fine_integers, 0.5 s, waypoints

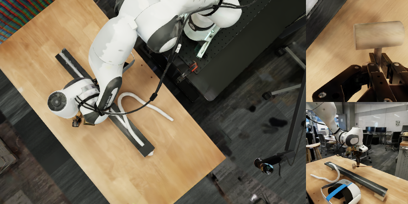R 706 -43 49, 10 7 -99, 71 69 13, 11. Camera 456 186 1240, -4 -4 -100, -75 66 0
70643,-4307,4861,12028,28237,1663,1075

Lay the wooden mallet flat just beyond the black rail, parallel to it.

69659,-9201,3712,18371,24184,1416,0
